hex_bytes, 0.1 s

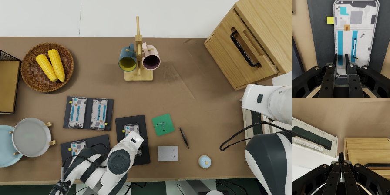R 399 543 76, 29 94 17, -51 0 86, 0. L -63 847 -115, 1 100 0, 99 -1 12, 18. Camera 873, 3 99 16, 100 -3 0

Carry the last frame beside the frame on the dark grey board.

800800800800800800FFF8218297EC800800800573
